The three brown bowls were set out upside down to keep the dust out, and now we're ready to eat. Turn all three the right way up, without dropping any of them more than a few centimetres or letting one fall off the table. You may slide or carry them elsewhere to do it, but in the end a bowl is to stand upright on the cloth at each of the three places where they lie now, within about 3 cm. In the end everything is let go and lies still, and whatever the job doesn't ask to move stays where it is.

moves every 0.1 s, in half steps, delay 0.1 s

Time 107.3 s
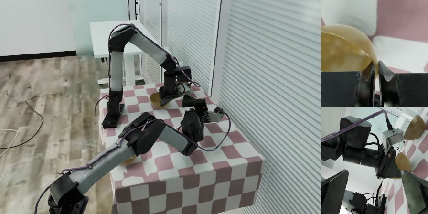C530 R533647513511469595534590526086 L503674552501596527522526406006

L492502499499500504531
L494502499497500504524
L500496500
L504494501
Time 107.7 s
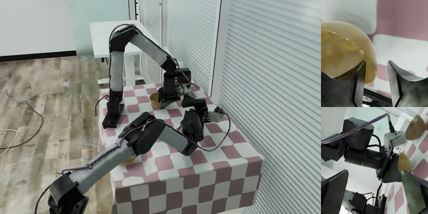C530 R533647513511469595534590526086 L502675552499596527522527406035

L504494499
L504494499
L507470495
L506446491
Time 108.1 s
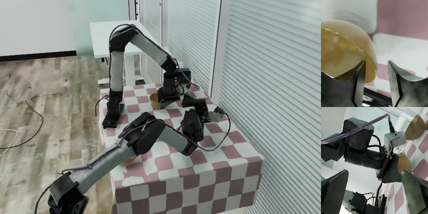C530 R533647513511469595534590526086 L501675552498596527522527406035

L499408484499502496540
L490378478499500494540
L457372468499500494536
L427380461499500496513
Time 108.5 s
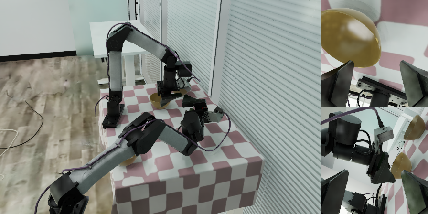C530 R533647513511469595534590526086 L501664551499596527521527406077

L430424470500498502507
L454456482
L481482493
L497488495
